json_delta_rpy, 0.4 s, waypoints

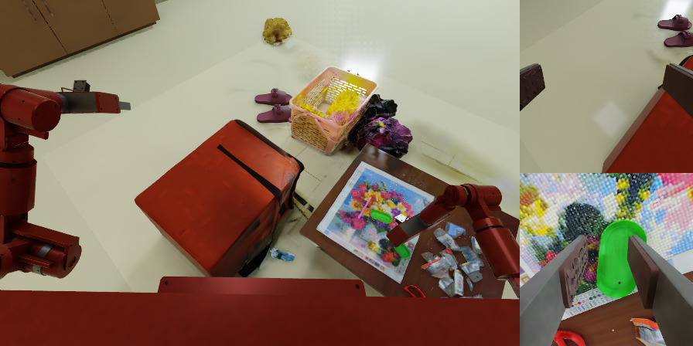R 421 -451 31, 0 2 -100, 45 -89 -2, 31. L 646 419 407, 75 2 -66, 3 -100 0, 94. Base. Camera 113 -5 841, 59 2 -81, 2 -100 -1

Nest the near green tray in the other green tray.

{"right": {"position": {"x": -15.1, "y": -13.9, "z": -2.1}, "rotation": {"roll": -1.1, "pitch": 0.2, "yaw": -5.6}, "grip": 0.31}, "left": {"position": {"x": 0.1, "y": -0.2, "z": -0.1}}, "base": {"forward": -0.1, "left": 0.0, "turn_left": 0.0}}
